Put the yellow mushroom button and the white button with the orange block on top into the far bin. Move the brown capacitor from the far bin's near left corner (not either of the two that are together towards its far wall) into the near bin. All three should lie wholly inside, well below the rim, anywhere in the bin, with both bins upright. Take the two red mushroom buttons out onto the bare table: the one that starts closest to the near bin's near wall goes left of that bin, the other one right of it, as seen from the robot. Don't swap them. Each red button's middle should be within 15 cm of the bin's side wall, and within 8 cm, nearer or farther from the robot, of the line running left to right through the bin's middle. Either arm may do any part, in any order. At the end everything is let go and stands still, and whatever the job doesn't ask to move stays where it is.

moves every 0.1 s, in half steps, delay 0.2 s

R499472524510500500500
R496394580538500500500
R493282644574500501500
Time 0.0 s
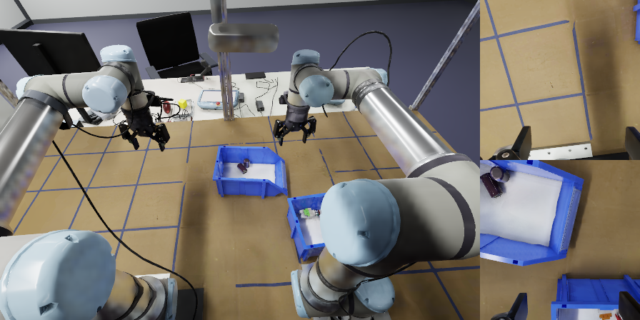C549 R540656405499599488599503515088 L415641389496600491599503488087

R494294632568500501500
R493208650590500502500
R495270606568500501500
R495226600578500502500
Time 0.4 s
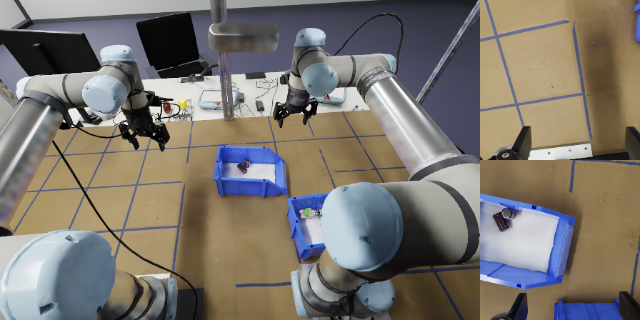C549 R539638418498600509599500516088 L415641389496600491599503488087

R497292566558500503500
R498306552552502502500
R499364530536502502500
R499410518524500501500
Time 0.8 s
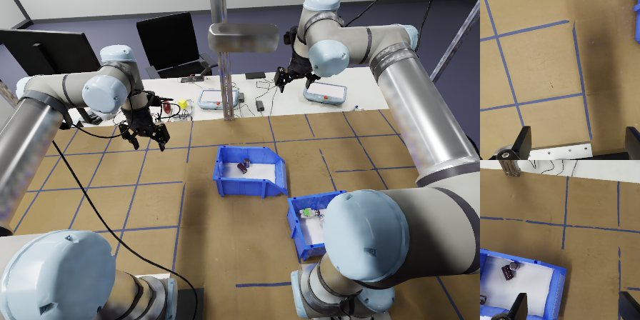C549 R539609431498593538599496515088 L415641389496600491599503488087

R500448508514500501500
R500472504508500500500
R500484502
R500490500
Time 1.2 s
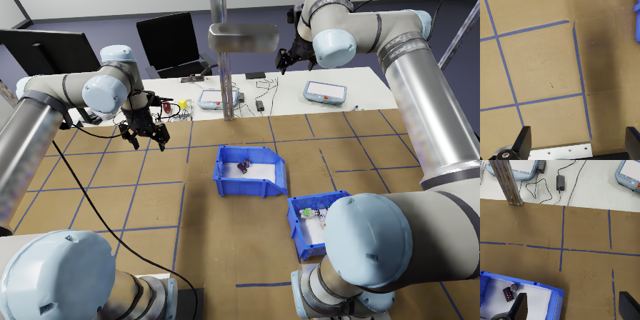C549 R539597434497587548599495514088 L415641389496600491599503488087

R500494500
hold
hold
hold
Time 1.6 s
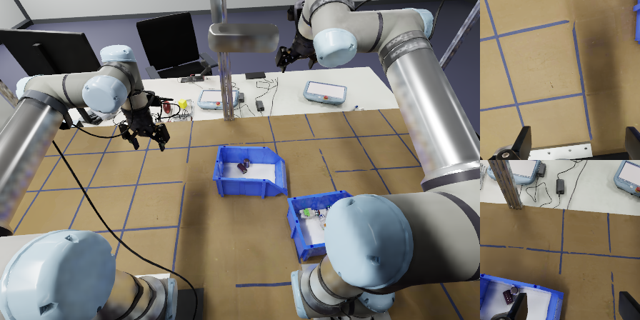C549 R539595434497587550599495514088 L415641389496600491599503488087

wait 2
L504502504500504500500
L513506513498512498500
L527516529494526496500
L546526546490544494500
L567538565488560491500
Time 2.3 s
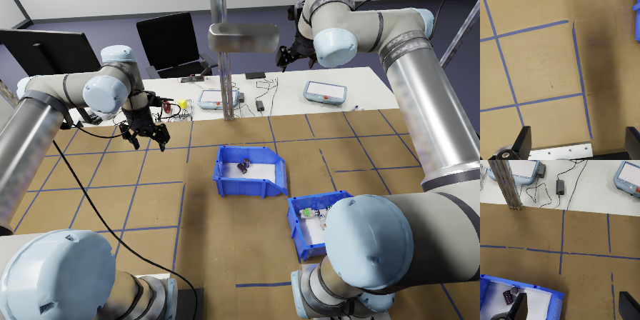C549 R539595434497587550599495514088 L416641389496599491599503486087

L588554578485576487500
L610570587481590485500
L630584592479602481500
L646600593477610479500
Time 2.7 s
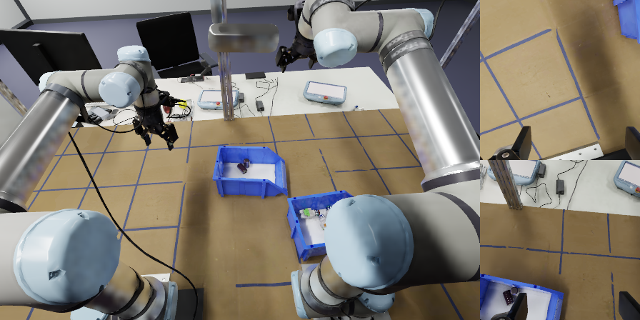C549 R539595434497587550599495514088 L423645396497599487593498464087

L660614588475614477500
L668626580475616477500
L675634568475614475500
L674638556475610475500
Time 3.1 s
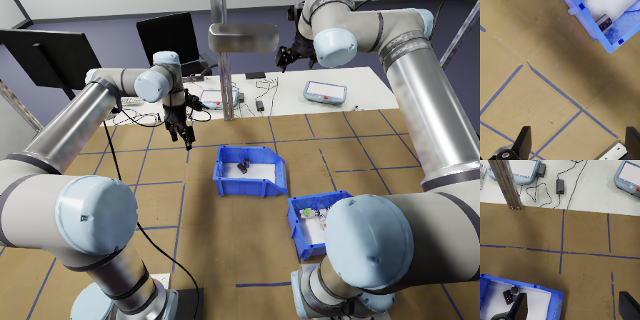C549 R539595434497587550599495514088 L439657407497598479568486428087

L668638542475604475500
L655632529477594477500
L637620518479582479500
L614600509483568483500
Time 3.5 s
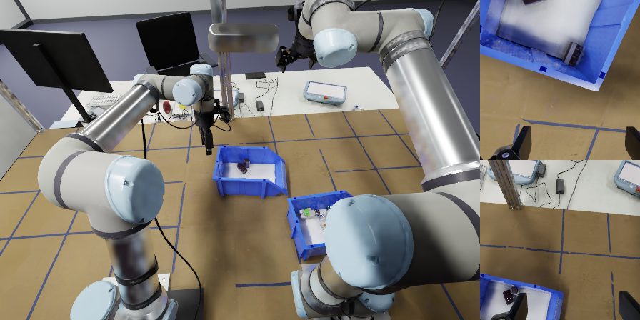C549 R539595434497587550599495514088 L460673415495595470527473408087

L584574506487550487500
L554548503492532492500
L532528501496518496500
L516516501498508498500
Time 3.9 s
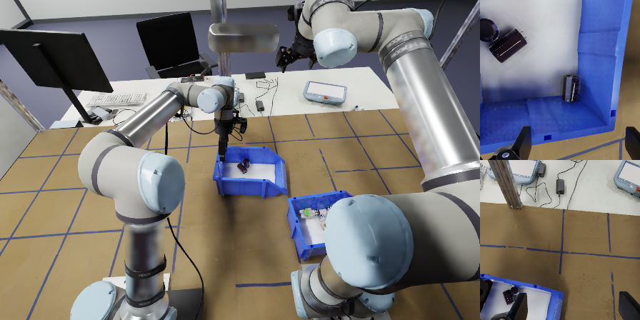C549 R539595434497587550599495514088 L474685416493593465497465407087

L508508500
L504504500
L504502500
hold
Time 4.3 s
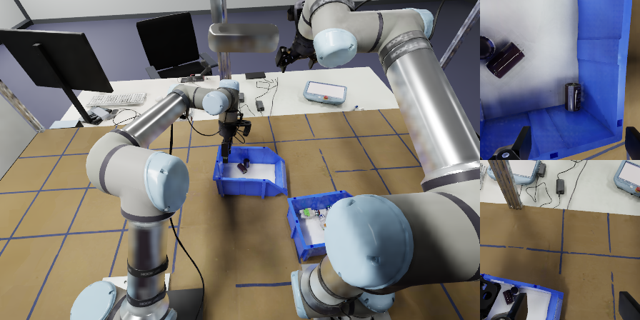C549 R539595434497587550599495514088 L477688416492593464491463407087

hold
hold
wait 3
L496510498496500500460
L494522494492502500460
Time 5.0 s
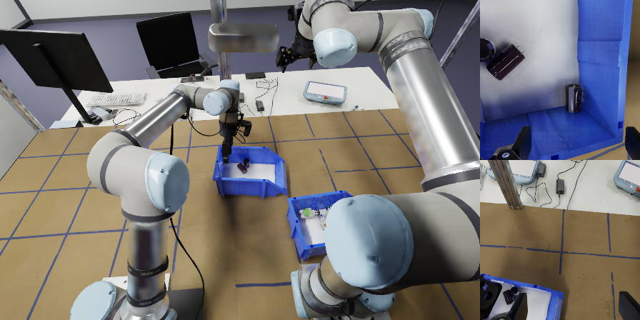C549 R539595434497587550599495514088 L477688416492593464491463407087

L492534492490502502460
L490540490488502501490
L489544487486502501461
L489546485486502501477
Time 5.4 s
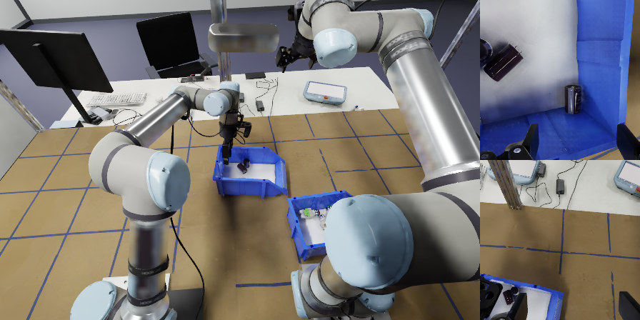C549 R539595434497587550599495514088 L477690416492592462490461408067

L489548485486502501489
L489544485486500501489
L489544485486500501500
L489544485486500501500
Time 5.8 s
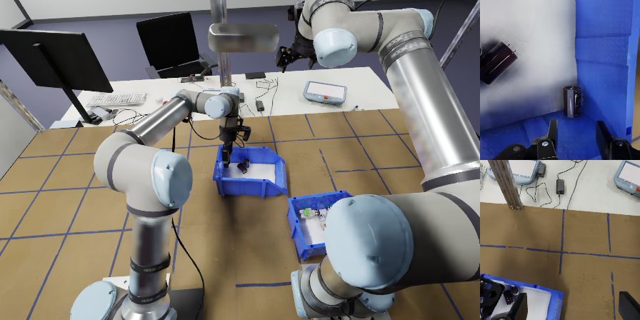C549 R539595434497587550599495514088 L476695415491590457490457410038

L489546483484500501500
L491544484484502501500
L491544482482502503500
L491542482482502503500
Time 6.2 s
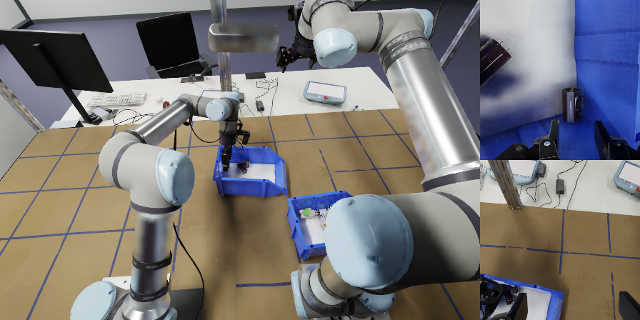C549 R539595434497587550599495514088 L475700413491587452490451413036

L493540484482500503500
L493540484484500503500
L495532488486500503500
L495530488488500503500
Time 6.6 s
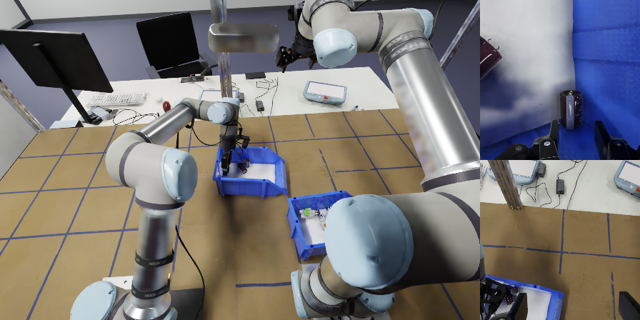C549 R539595434497587550599495514088 L474706411489584446490445417036

L495526488488500501500
L495526486488500501500
L495524486488500501500
L495522488488500501500
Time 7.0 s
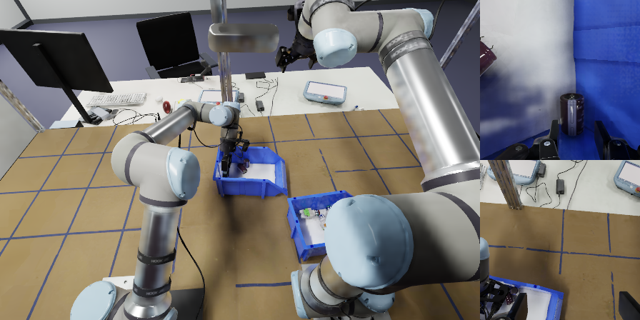C549 R539595434497587550599495514088 L473709409488580442491441420036

L495520488490500502500
L496518490490500502500
L496516490492500502500
L496512494494500502500
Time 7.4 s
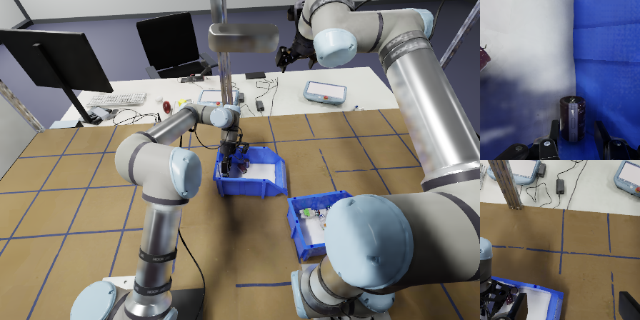C549 R539595434497587550599495514088 L473712408488577438491437423036

L496512494
L496510494
L496510494
L496510492
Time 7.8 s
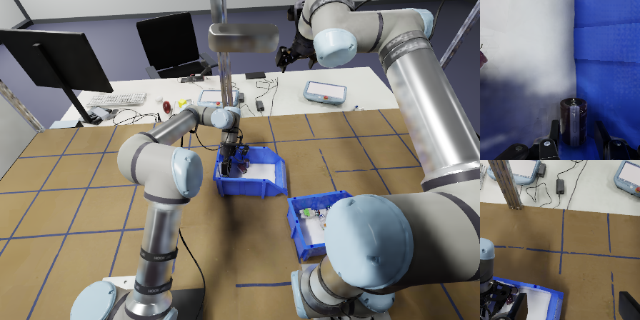C549 R539595434497587550599495514088 L473714407487576436492435425036

L496510492
L496510494
L498508494
L498506494
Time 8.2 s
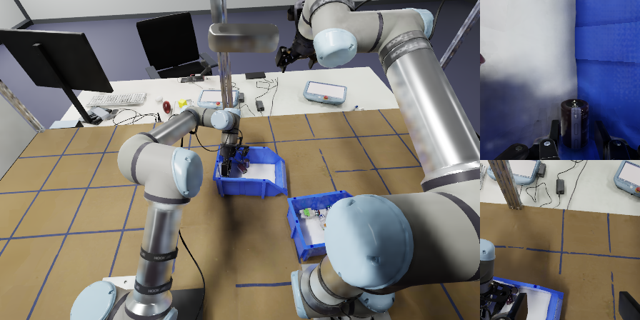C549 R539595434497587550599495514088 L473715406487575436492435425036

L498506494
L498506494
L498504494
L498504494
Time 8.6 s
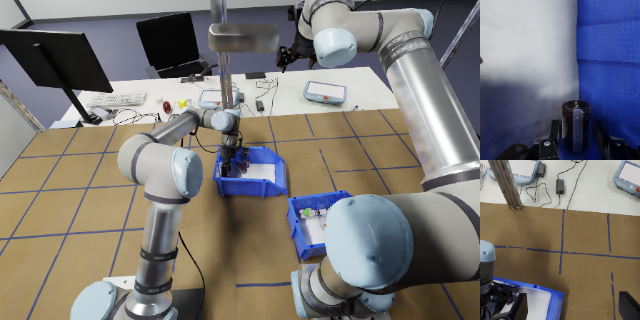C549 R539595434497587550599495514088 L472716406487575435492434425036

L498504494
L498504494
L498504494
L498502496
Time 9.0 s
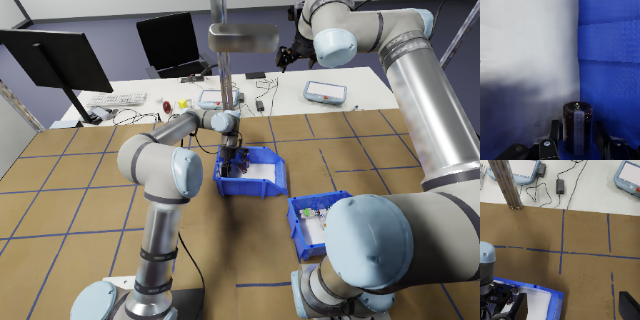C549 R539595434497587550599495514088 L472717405487575435492434425036

hold
hold
hold
hold
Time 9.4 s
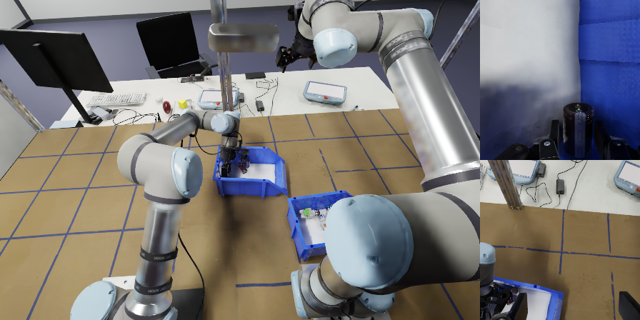C549 R539595434497587550599495514088 L472718405487575435492434425036

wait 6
L504504502512500501500
L508506504524502501500
L508508506536504500500
L506510508544504500500
L502510508546504500500
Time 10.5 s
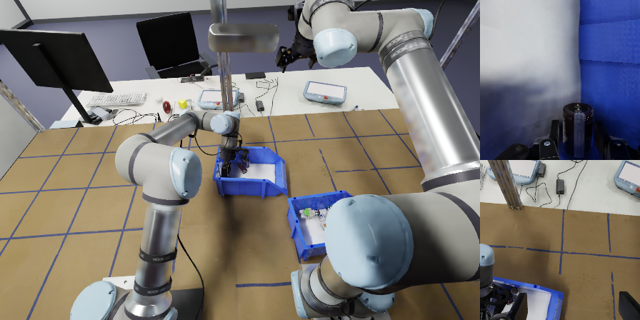C549 R539595434497587550599495514088 L472718405487578439492438422036

L500510508546504500500
L498508506536502502500
L498506506526502501500
L498504506516502501463
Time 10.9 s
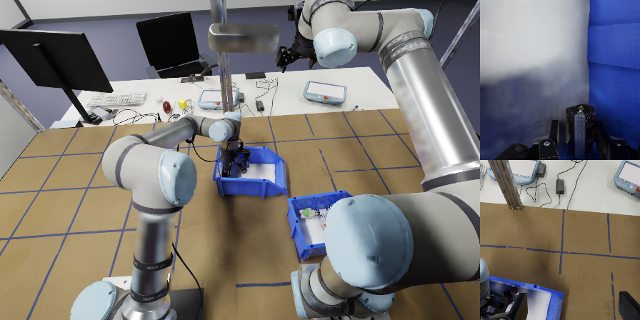C549 R539595434497587550599495514088 L473719406486588454490453412037

L498504504508502500463
L498506500504500500463
L498504500
L500498500500500500473
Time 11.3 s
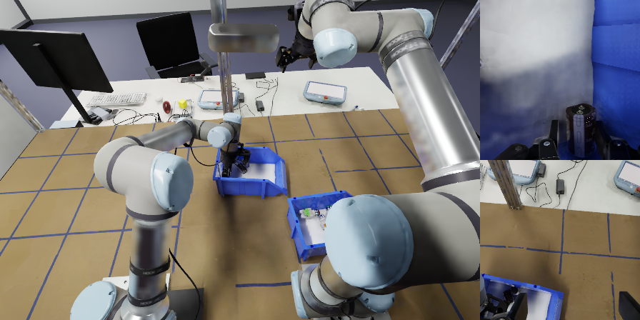C549 R539595434497587550599495514088 L473718406486591462490460409032

L502492496500500500473
L506482500500500500473
L510472504
L514464509
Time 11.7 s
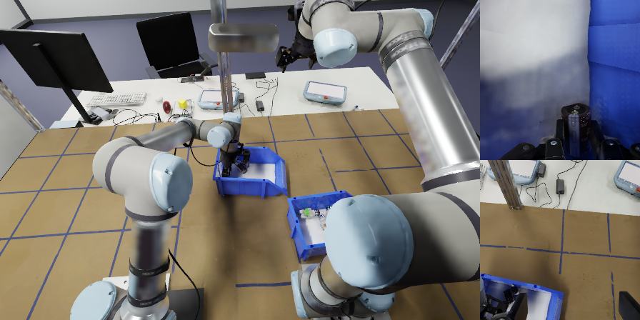C549 R539595434497587550599495514088 L473718406486592462489461409027

L515460513
L518458511504500498490
L518456511
L520456511506500498490
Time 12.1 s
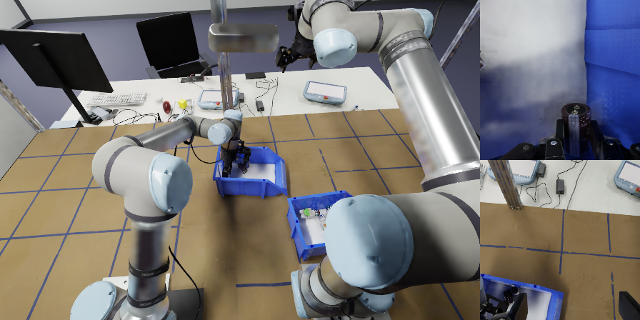C549 R539595434497587550599495514088 L474714407486592462490461409027

L518458509506500498490
L520456509506500498490
L520456507506500496490
L522456507506500496490
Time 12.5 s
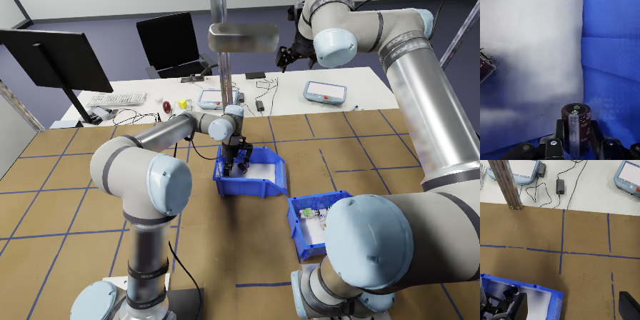C549 R539595434497587550599495514088 L476709408486592464489463408027

L524454505506500496490
L524454505506500498490
L524454505506500498490
L524454505506500498490
